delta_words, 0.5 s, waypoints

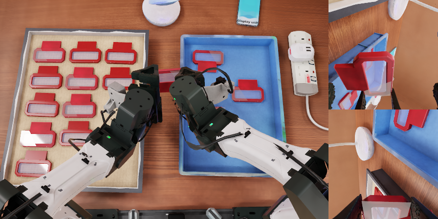R 47 766 328, -14 57 81, 10 82 -56, 45. L -28 744 302, 32 48 82, -4 -85 52, 91. Camera 888, -1 95 30, 100 1 0

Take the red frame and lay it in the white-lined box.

R up 24 tipaway 3 cw 1 tipleft 2 close 14 L cw 1 open 1
